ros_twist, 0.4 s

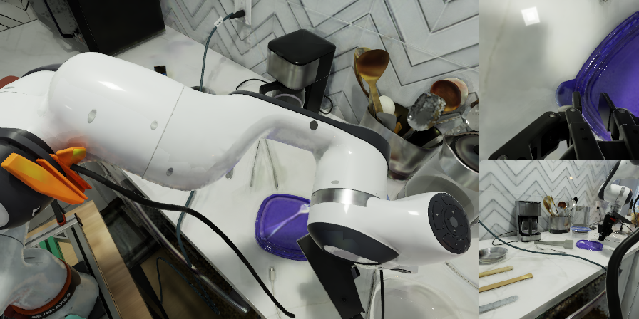R 522 -334 38, 2 32 -95, 10 94 32, 22. Camera 237 -420 654, 38 51 -77, 80 -60 0

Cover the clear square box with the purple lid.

twist: {linear: {x: -0.001, y: 0.001, z: -0.031}, angular: {x: 0.00, y: 0.00, z: 0.00}}
gripper: {position: 0.022}
